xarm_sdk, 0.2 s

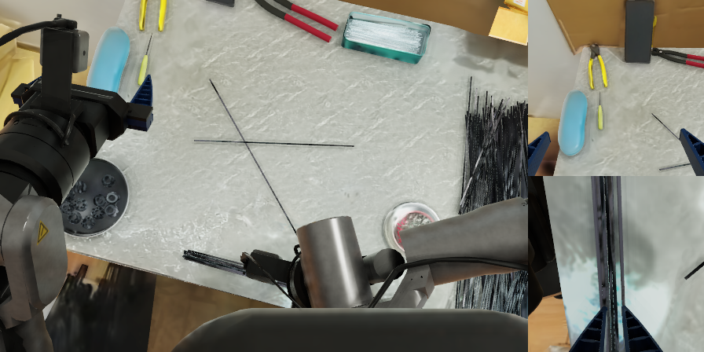R 189 -80 20, 0 2 -100, 97 -24 0, 12. L 445 210 263, 83 -14 -54, -18 -98 -1, 101. Camera 149 7 860, 26 -1 -96, 1 -100 1
right.set_servo_cartesian([188.7, -80.1, 19.9, 180.0, -1.0, 75.9])
right.set_gripper_position(100)
left.set_servo_cartesian([445.2, 209.7, 263.1, -178.8, -57.1, -11.2])
left.set_gripper_position(850)

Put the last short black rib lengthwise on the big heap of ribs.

right.set_servo_cartesian([196.7, -79.6, 49.1, 179.9, -1.1, 75.9])
